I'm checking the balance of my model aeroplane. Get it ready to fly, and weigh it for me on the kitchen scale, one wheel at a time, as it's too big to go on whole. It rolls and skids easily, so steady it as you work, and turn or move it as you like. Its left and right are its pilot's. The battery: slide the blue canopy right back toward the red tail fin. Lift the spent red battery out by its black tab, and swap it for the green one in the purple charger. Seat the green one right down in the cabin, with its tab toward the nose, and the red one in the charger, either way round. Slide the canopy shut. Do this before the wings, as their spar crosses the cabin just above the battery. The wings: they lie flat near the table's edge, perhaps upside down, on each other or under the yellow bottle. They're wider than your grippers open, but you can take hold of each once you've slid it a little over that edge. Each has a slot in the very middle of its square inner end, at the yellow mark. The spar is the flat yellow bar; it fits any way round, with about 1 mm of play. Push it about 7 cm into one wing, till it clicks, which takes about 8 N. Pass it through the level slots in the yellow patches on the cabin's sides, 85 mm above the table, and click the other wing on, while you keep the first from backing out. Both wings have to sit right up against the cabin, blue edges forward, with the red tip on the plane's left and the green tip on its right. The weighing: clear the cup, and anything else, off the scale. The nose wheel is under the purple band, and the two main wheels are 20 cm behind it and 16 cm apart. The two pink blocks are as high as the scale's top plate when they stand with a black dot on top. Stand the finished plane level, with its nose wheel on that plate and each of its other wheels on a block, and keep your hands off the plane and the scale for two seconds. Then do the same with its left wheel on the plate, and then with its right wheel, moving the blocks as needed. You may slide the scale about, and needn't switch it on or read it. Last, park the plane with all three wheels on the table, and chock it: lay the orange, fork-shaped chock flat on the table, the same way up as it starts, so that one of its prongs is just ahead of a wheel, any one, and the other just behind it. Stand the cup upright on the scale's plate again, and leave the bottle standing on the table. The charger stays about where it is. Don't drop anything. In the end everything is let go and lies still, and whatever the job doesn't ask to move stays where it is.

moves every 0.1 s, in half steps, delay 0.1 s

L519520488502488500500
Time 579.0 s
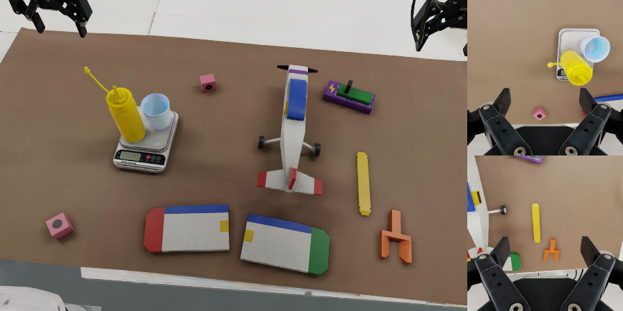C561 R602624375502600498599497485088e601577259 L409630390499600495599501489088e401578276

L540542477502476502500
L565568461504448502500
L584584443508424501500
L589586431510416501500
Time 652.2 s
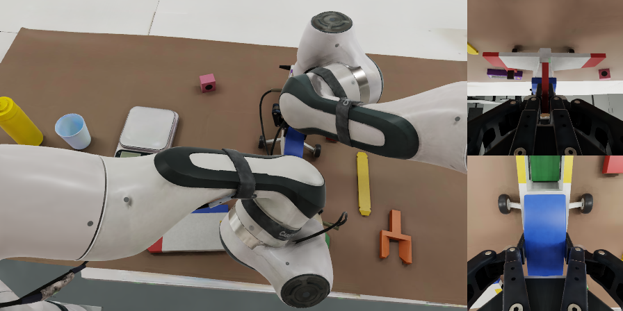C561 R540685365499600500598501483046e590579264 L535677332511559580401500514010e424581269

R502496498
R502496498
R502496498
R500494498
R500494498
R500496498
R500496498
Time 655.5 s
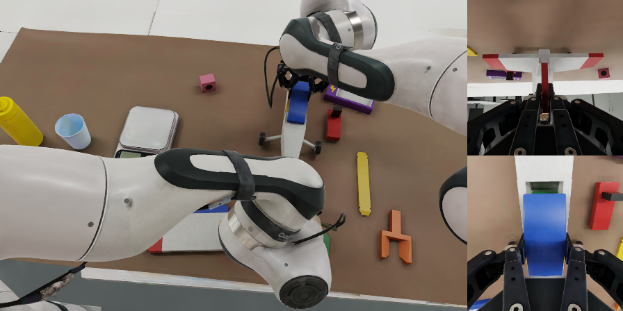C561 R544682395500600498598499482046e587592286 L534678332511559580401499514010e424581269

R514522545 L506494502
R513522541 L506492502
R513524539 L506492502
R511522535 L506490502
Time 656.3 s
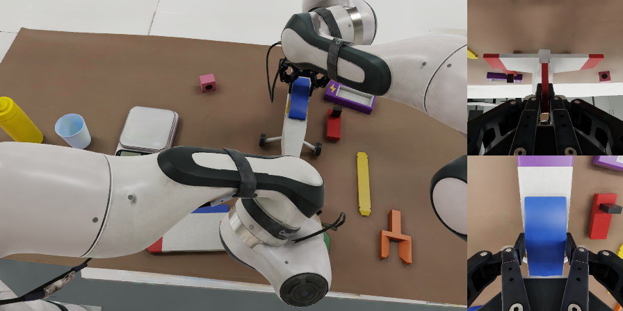C561 R546683401500600500598500482065e587595290 L535679332511560579401500514010e424581270

R498516496498500500508 L500484504
R493516488 L496486506
R491512487 L494488504
R491506487 L494490504
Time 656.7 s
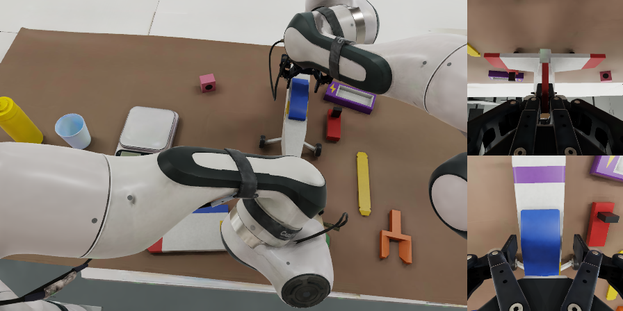C561 R547685402499600500598501483073e587595291 L536678332512560580401501514010e424581269

R493502488 L494492502
R495498490 L494496502
R499498492 L494498502
R501498492 L494500500
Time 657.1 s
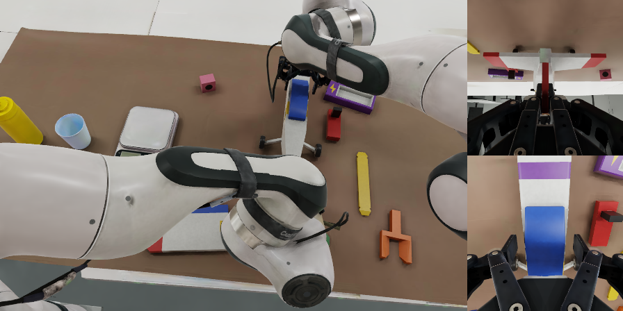C561 R546685402499600500599501484073e587596291 L536677332512559580401501514010e424581269

R503498492 L494502500
R503498492 L494502500
R502498494 L494502500
R502496494 L496502500
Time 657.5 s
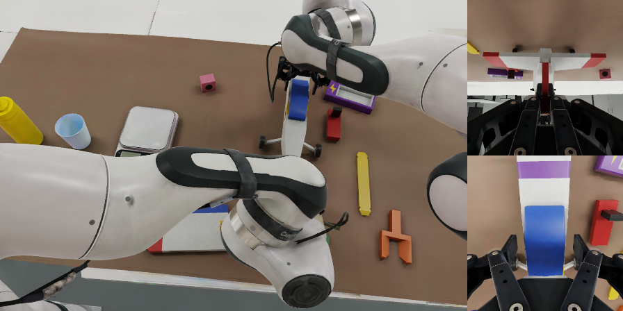C561 R546685401500600500598500482073e587595291 L535677332511559580401501514010e424581269

R502496496 L496502500
R502496496
R502496496
hold
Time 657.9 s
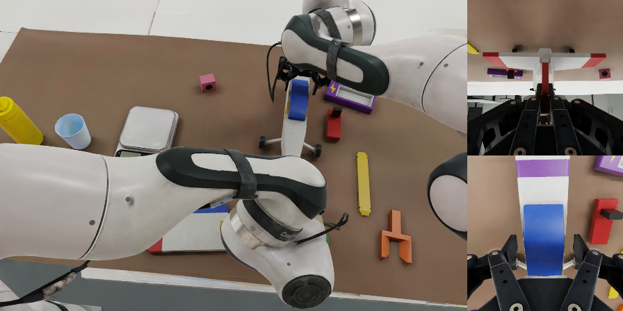C561 R546685401500600499598500482073e587595291 L535677332511559580401500514010e424581269

hold
hold
hold
hold
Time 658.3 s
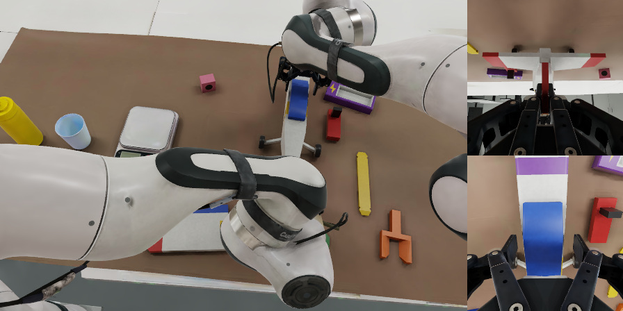C561 R546684400500600499598500482073e587594290 L535677333511558580401500514010e424581269

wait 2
R500476502
R500450502
R502432502500502500462 L503500518
R504422504500504500462 L507500536
R520444500500518502462 L512500553
R534468497500532502479 L517500567
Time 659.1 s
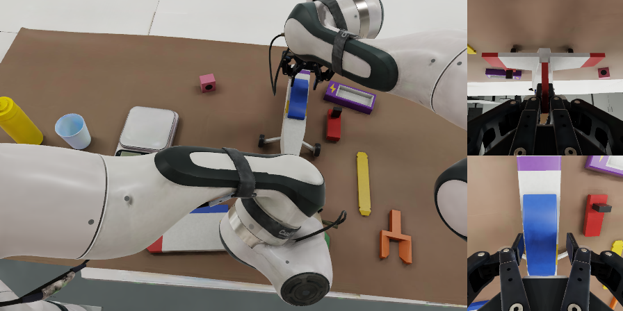C561 R547675400501600500598499480040e588593288 L534677335510559580401499513010e424581269

R552492494500554502494 L524502576
R561506487500572502500 L532502582
R561512483500584504500 L538502575
R557514482500590506500 L541502567
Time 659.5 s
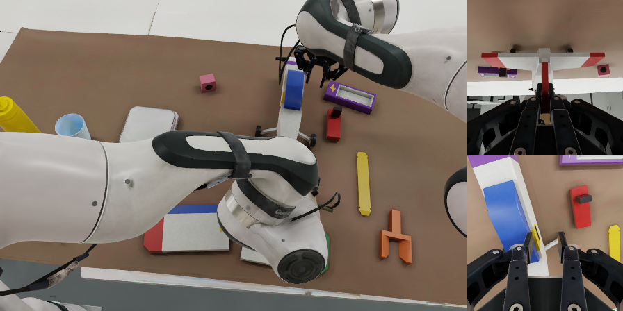C561 R557674399503600500586498450035e590590285 L533677344509558581401498513010e424581272

R553516482502594506500 L540502549
R551518482502594506500 L537502533500504494491
R549524482504594506500 L534504523500504494491
R549528482504594506500 L533504517500504496491
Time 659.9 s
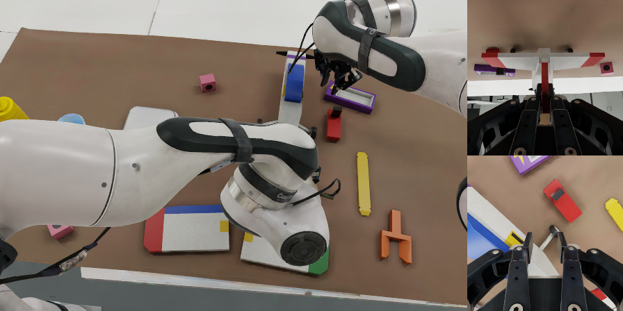C561 R566677396503600499553498415035e592588282 L534677348509558581401498513010e425582274

R551540482504594506500 L533502515500504494531
R553548482504594506500 L533502515500504496532
R551564484504584506500 L531504514498504494532
R549576484502574506500 L523508508498502496519
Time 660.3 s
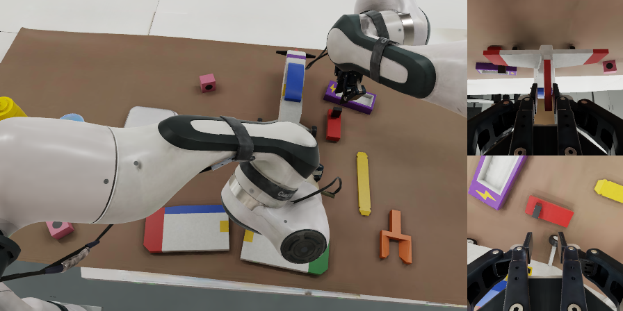C561 R576684394503600499507499400035e593586280 L536676349511558581401499514035e426583276

R535570487502552506500 L514510503498500498506
R523560492502534506500 L506506500
R508534501504518506500 L499490482
R498516506504510506500 L491476467
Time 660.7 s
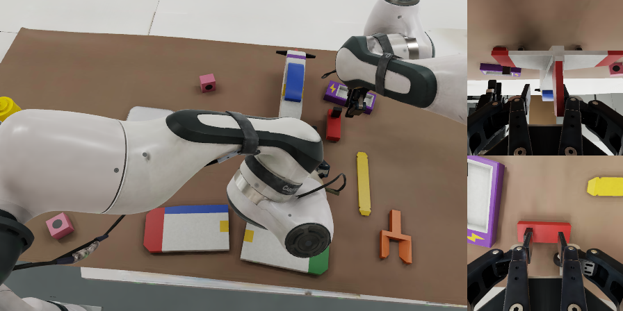C561 R582694390502600499485499401035e594586280 L539678350512559580401500515041e427584278

R493504511504506506500 L486462451
R491498511502504504500 L477450442
R491498513 L470450444
R491498511 L462452449500494502500
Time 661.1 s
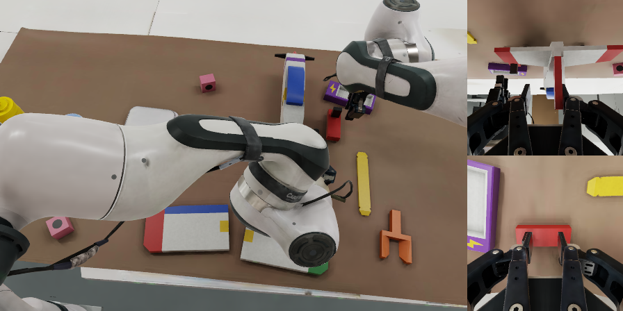C561 R582695390502600499484499401035e594586280 L542674344515559580401502517041e427583276

R493498513 L457466463500494504500
R495498510 L456480473500494506500
R495498508 L456490481500494506500
R496500506 L457496483500494506500
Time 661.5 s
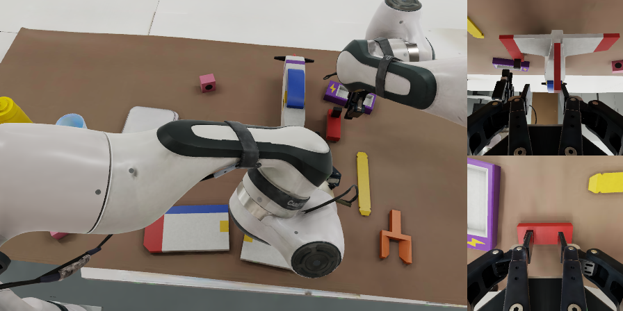C561 R581695391500600500482500402035e594586280 L542670342515558580401503516041e425582273

R496500506 L459496485500494506500
R500502504 L459494485500494506500
R500502504 L465490487500496506500
R502504502 L475486490
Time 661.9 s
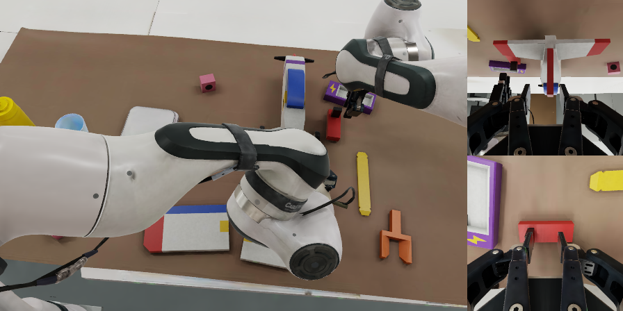C561 R581694391500600500482500402035e594586280 L538672340512559580401501514041e424581271

R500504502 L486486495
R500504502 L494490498
hold
L504506504
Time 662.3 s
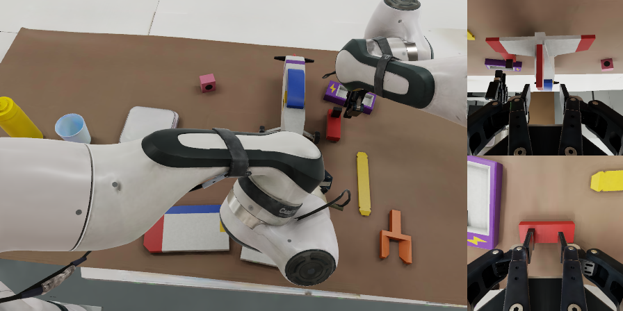C561 R581695392501600500482500402035e594586280 L536669339511558581401500514041e422580268

L506508504
L508508501
R502498496 L510508499
R502498496 L510508499
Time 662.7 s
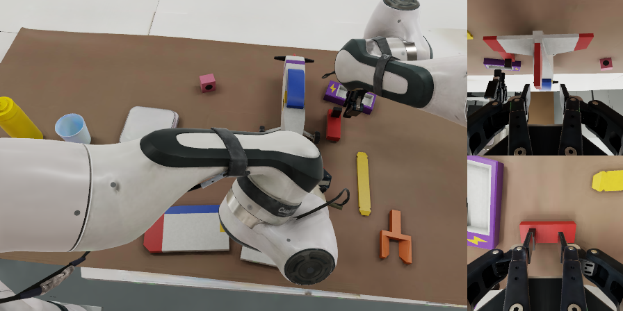C561 R581695392501600500483500401035e594587281 L535669340511558581401500514041e422580268

R502498496 L510508499
L510508501
L508506501
L508502501
L508498501
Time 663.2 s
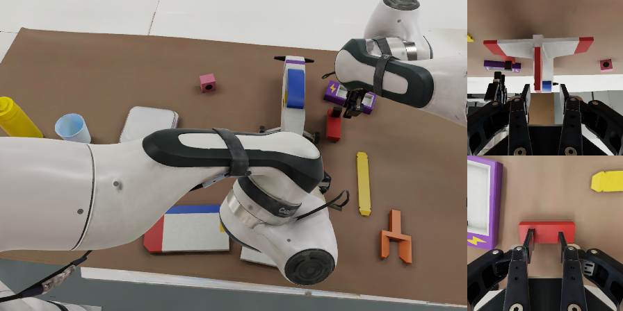C561 R581695392501600500483500401035e594587281 L536670339511559580401499514041e422580269

L508496501
L506496502
L504496502
hold
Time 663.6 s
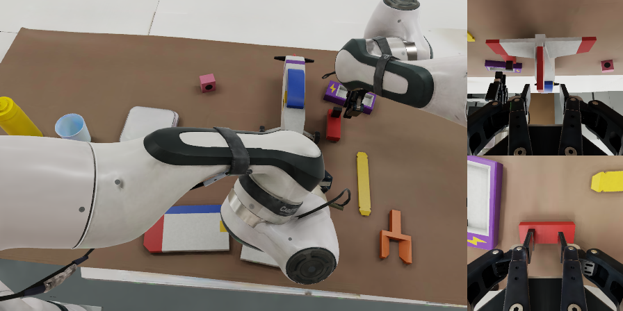C561 R581695392501600500483500401035e594587281 L536670340511559580401500514041e423580269

hold
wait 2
R489504517
R479510534
R475530542
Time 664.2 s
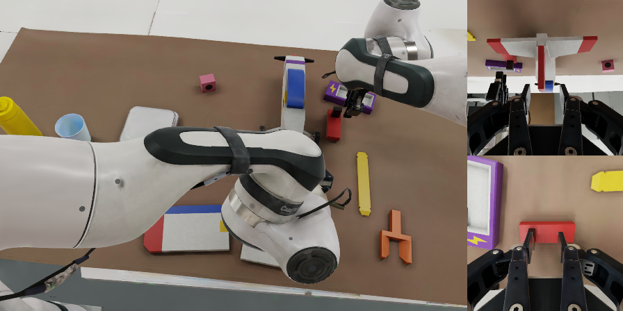C561 R581694392500600500483500401035e594587282 L537670340512559580401500514041e423580269

R471552546
R477568538
R482574529
R486564525
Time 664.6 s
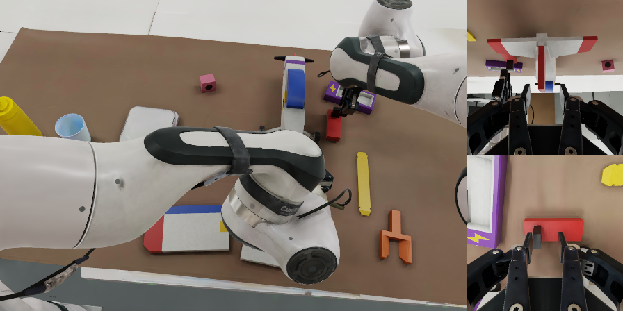C561 R579700396500600499483499401035e593590285 L537670340512559580401500514041e423580269

R488554521
R487534517
R487522515
R487514515
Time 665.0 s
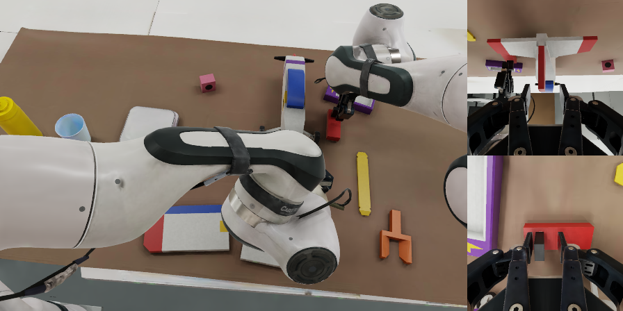C561 R579705396501600498483498401035e592592288 L537670340512559580401500514041e423580269

R487512515
R487512515
R487514513
R489514513504500502466
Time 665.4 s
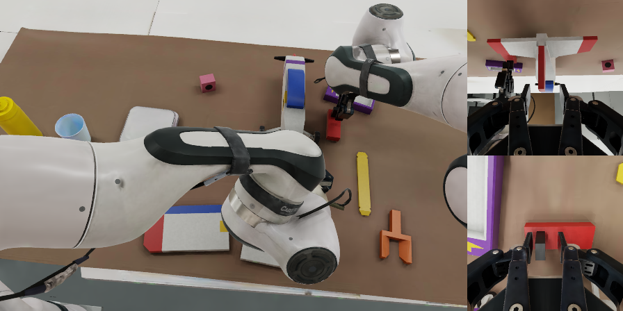C561 R578705397500600499484499401035e592592288 L537670340512559580401500514041e423580269

R493512509502502500466
R496508506502502500467
R500502502500502500483
R500500500500502500487
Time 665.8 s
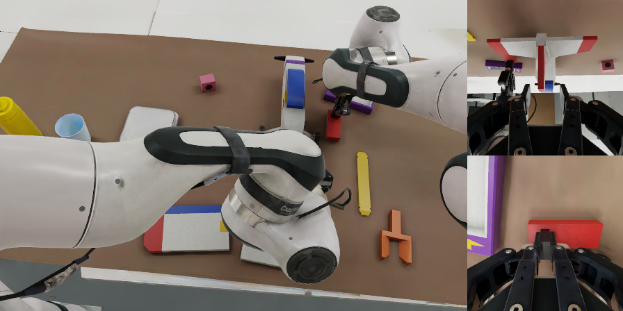C561 R577706398500600500484500401013e592593289 L537670340511559580401500514041e423580269

R500500500500502500487
R500500500500500500487
hold
hold
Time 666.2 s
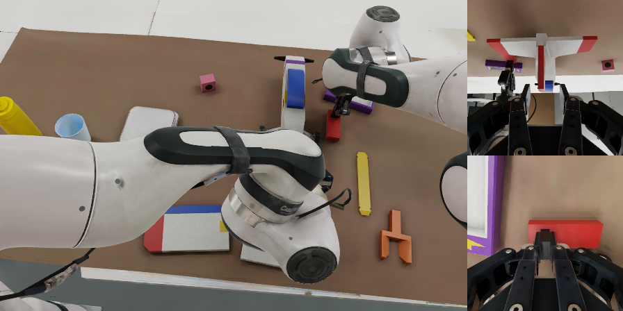C561 R577706398500600500483500401013e592593289 L537670340512559580401500514041e423580269

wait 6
R500476500
R500450500
R507430512500488500490
R515414517498476500490
R526416524498450498490
R534426529498430498490
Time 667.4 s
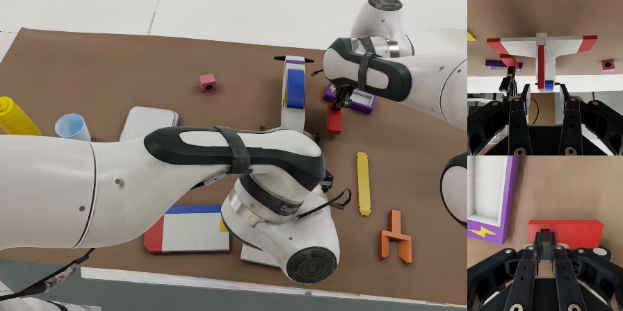C561 R577698402500600501493501400013e592593289 L537670340512559580401500514041e423580269

R541444533498416498490
R541462537498408498490
R541480541498404496490
R539490543498402494490
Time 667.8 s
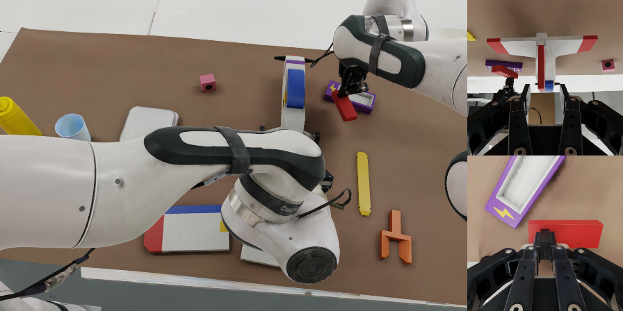C561 R580691407497600501536502407013e594595291 L537670340512559580401500514041e423580269

R540500545499402492490
R542504547499402492490
R542512545499410492490
R544516545499418492490
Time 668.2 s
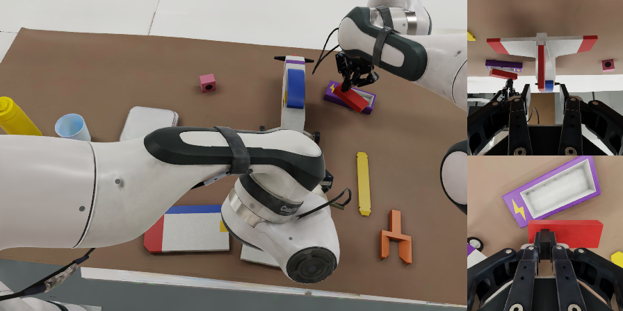C561 R584693414497600501576503435013e597600297 L537670340512559580401500514041e423580269

R541520539499436492490
R537524535497450492490
R530514522497470492490
R523502512497482492490
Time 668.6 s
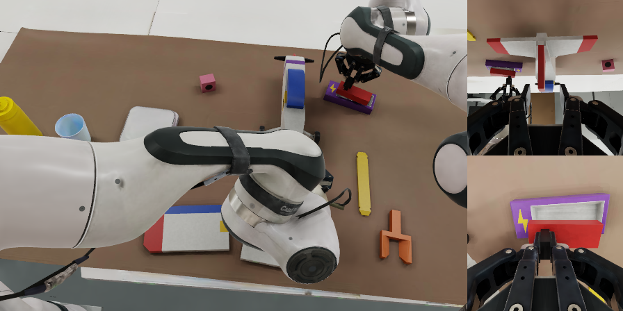C561 R587698419497600501590503457013e598605301 L537670340512559580401500514041e423580269

R520492504497490492490
R520484498497492492490
R520486496500494494490
R520488496500494494490
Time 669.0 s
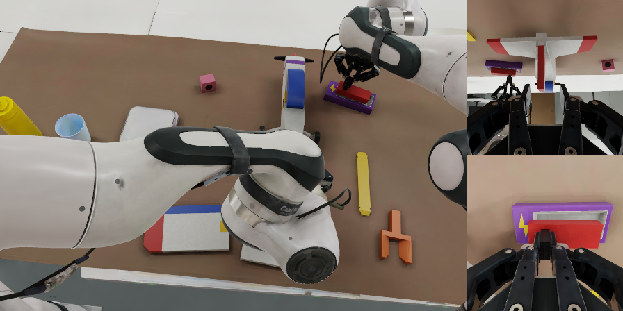C561 R587698421497600501591503460013e599607303 L537670340512559580401500514041e423580269

R518490495498496494490
R512492495
R506492496
R500496498
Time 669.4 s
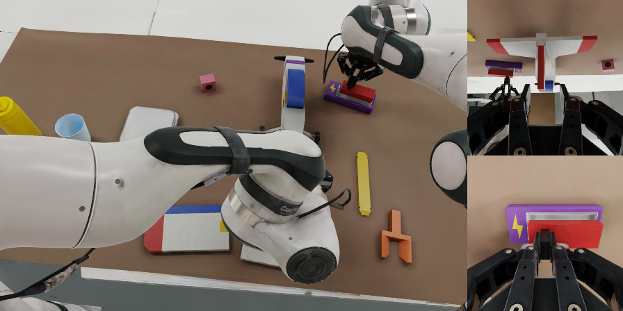C561 R589697420500600500592500461013e599607303 L537670340512559580401500514041e423580269

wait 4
R502512502500498500490
R504522504502496500490
R504532504
R504540506
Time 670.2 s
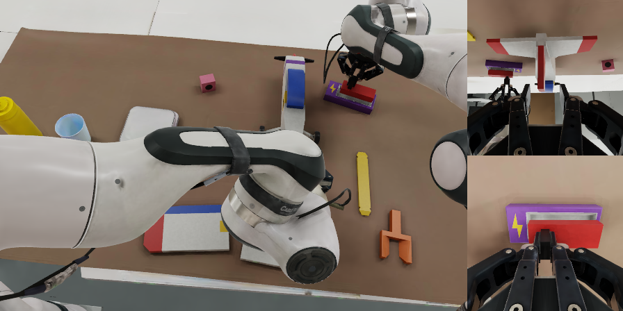C561 R589698420500600499593500463013e599607303 L537670340512559580401500514041e423580269

R502542506
R502542506
R502530506
R502522504
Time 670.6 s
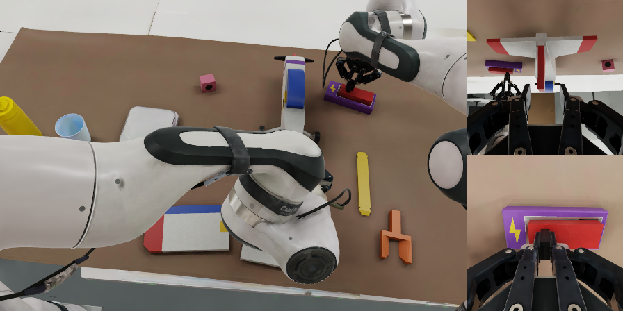C561 R589702421500600499593500463013e599609304 L537670340512559580401500514041e423580269

R504514502
R504512504
R504512504
R502512502
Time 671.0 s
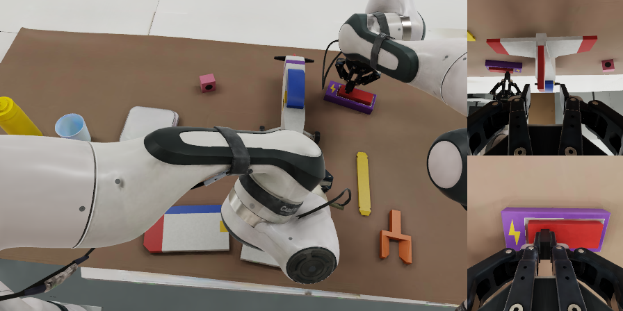C561 R590703421500600500593500463013e600609304 L537670340512559580401500514041e423580269

R502512500502500500521
R502512500500500500521
R502510500500500500521
R502508500500500500512
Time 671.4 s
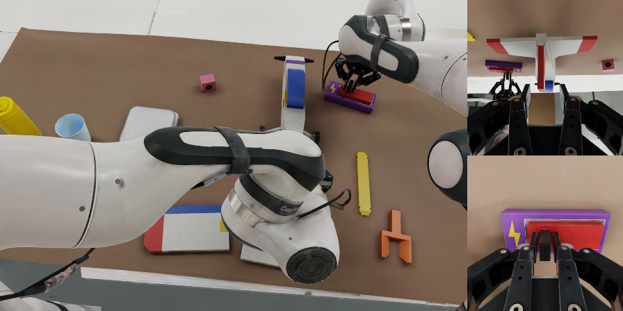C561 R590704421500600500593500463034e600609304 L537670340512559580401500514041e423580269

hold
R500496500
R500496500
R500496500
R500496500
R500496500
R500496500
R500496500
R500496500
R500496500
hold
hold
R500496500
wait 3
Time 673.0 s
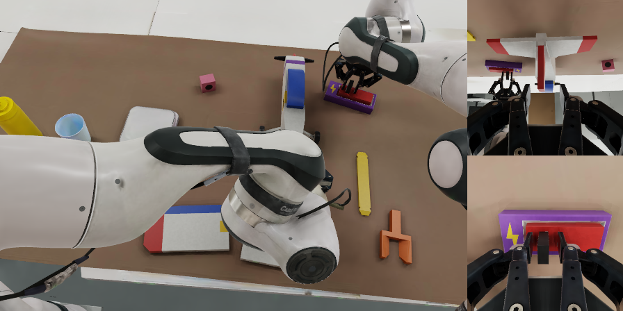C561 R590704421500600501593501463034e600609304 L537670340512559580401500514041e422580269

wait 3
L483482511
L466462525500498500500
L433436547500492500500
L406414561498490500500
R498472500 L383406569496484500500
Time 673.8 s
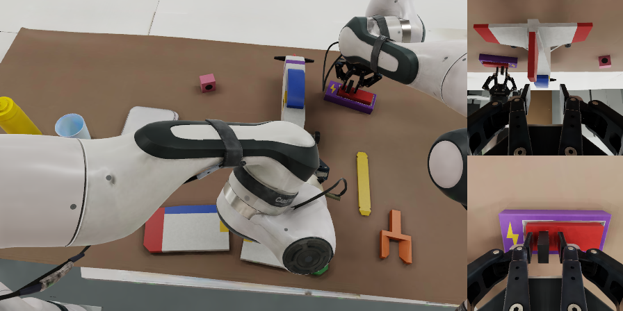C561 R590704421500600500593500463034e600609304 L531664346509557581401501510041e419579266

R498444500 L369404572498480500500
R494410494500498500526 L363416571498476500500
R487388487500498500526 L363430569496474502500
R459386461500494500526 L365444571494472500500
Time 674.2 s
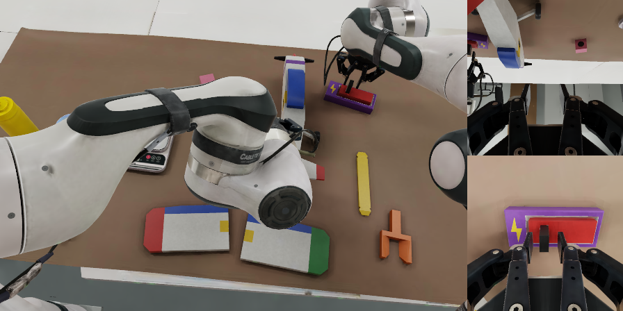C561 R590694421500600500593500464047e599606302 L512650360498556583400501497041e412577257

R433390437502492500513 L365454573492470501500
R400412405502488500500 L364462577492468501500
R380430377502488498500 L364466577492468501500
R368452354502488498500 L366472577492466501500
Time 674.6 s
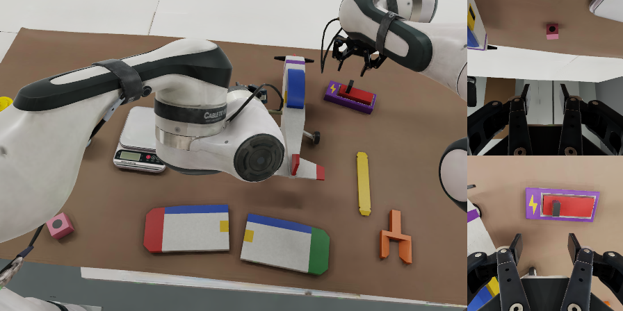C561 R578678413501600501595499470060e596597293 L492644374484556581402501480041e409576254

R366464344504488498500 L368474578492466501500
R368478344506488498500 L370476580492466499500
R372488345508488497500 L374476582492466499500
R374500347508488497500 L376480586492466499500
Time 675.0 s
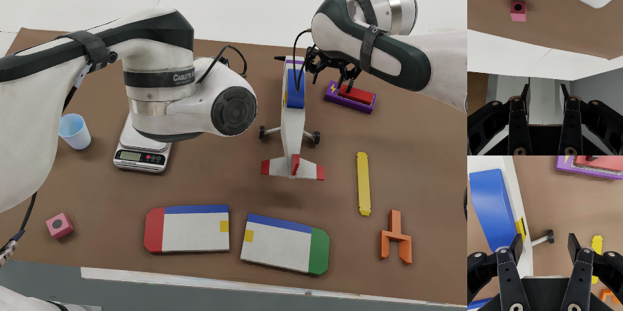C561 R555672392501600501598499478060e592586279 L469640387468555577408501461041e407576255

R376506351508488497500 L381488589490468497500
R374514355510488497500 L385496595490470497500
R375518357510488499500 L387502601488474497500
R375526361510488499500 L399506598488480497500
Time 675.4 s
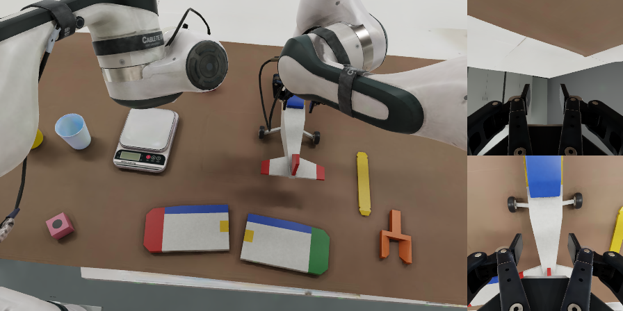C561 R534672370502600503599499487060e589580266 L448637399455555571416502445041e407576259

R377532361510488499500 L411508591490484499500
R377544365510488501500 L436508575492490499500
R378552369510486501500 L457506562492496499500
R386570378510486501500 L483502543494502500500
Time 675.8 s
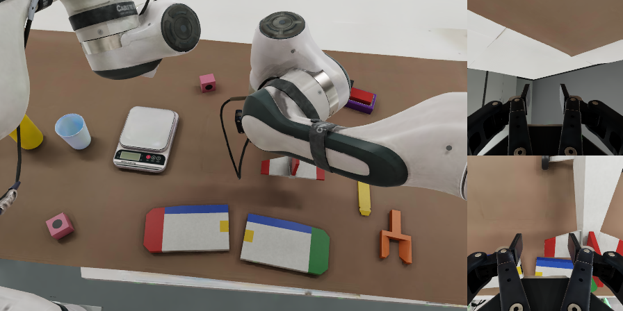C561 R513677349501600505600499495060e586578258 L433638409449557565422502437041e407576265

R393582386510488501500 L500498530494504500500
R415594412510490501500 L512498521496506500500
R433602435508492503500 L514498519496506500500
R455596465506496504500 L513500517496506500500
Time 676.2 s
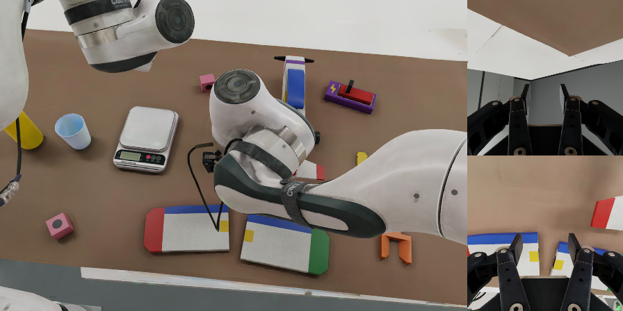C561 R499688333501600508600499503060e583578257 L432638411449557564423502437041e407577267

R473584486 L513500517496506500500
R482556497 L511500517496506500500
R486532501 L509502513
R488514503 L505504508
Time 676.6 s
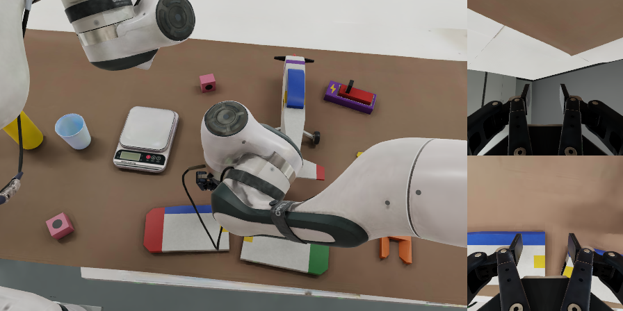C561 R497698331500600508600499504060e581580260 L433638413450557565421500439041e407577268

R490504503 L502504502
R490502503
R490502503 L502500496
R492504501 L502498494
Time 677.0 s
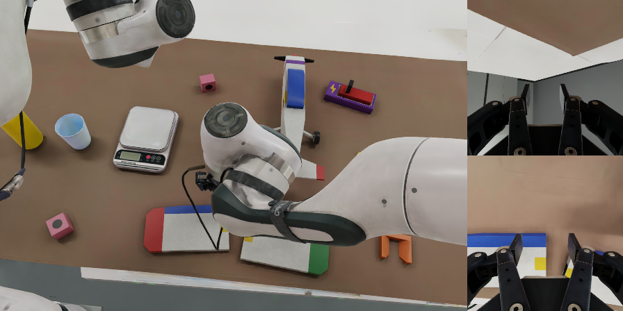C561 R496698331500600509600500504060e581580260 L433638414450558565421500439041e407577270

R494506498 L502500494
R498506498 L500500494
R500504500 L500500494
R502504502 L498500494
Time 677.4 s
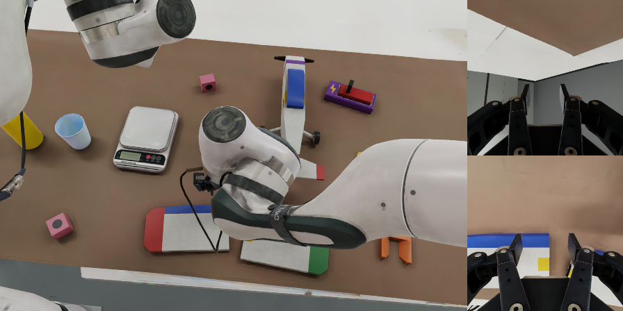C561 R495699331499599510600501503060e581580260 L434638414451558565420500439041e407577270

L498500494
L498500494
L498498496
L498498496
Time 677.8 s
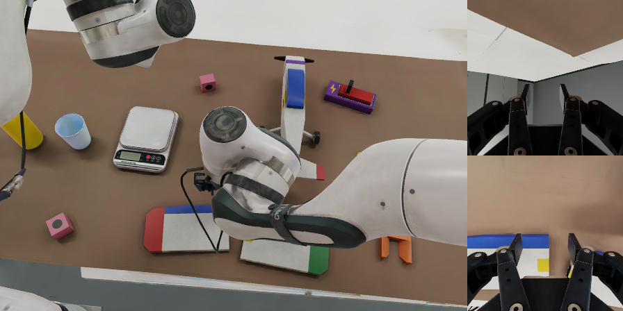C561 R496699331499599510600501503060e581580261 L434639414451558565421500439041e407577270

L498498496
L498498496
R474504500 L498498496
R448512500 L498498496
R412520501 L498498496
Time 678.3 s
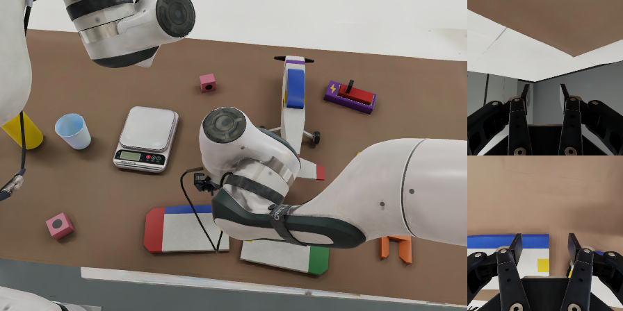C561 R495699331499599511600500503060e579581262 L434638414451558565421500439041e407577270

R384528503
R380536503
R388542505 L498502496
R423554510496500496500 L498504496
